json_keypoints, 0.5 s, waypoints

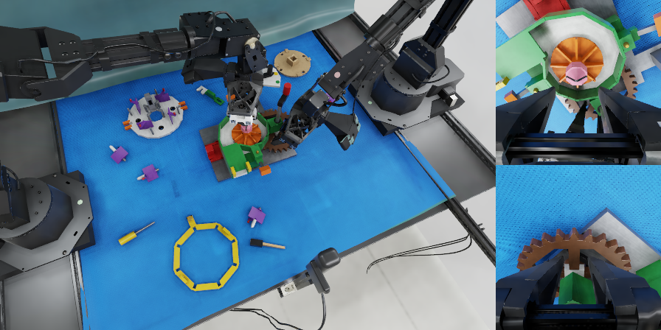R 1 -134 40, 21 17 -96, -64 77 0, 25. L 35 -25 131, 0 -1 -100, 86 -51 1, 44. Camera -331 135 646, 42 -20 -89, -39 -92 2
{"right": {"points": [-23.2, -155.0, 155.2, 16.0, -151.6, 39.6, -13.0, -116.7, 39.7]}, "left": {"points": [35.3, -23.9, 250.5, 63.1, -41.7, 130.7, 7.8, -9.0, 130.3]}}

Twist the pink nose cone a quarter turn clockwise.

{"right": {"points": [-21.0, -154.9, 147.0, 17.8, -152.1, 31.3, -10.7, -117.1, 31.4]}, "left": {"points": [35.6, -23.5, 250.5, 63.7, -41.8, 130.8, 7.8, -8.7, 130.2]}}
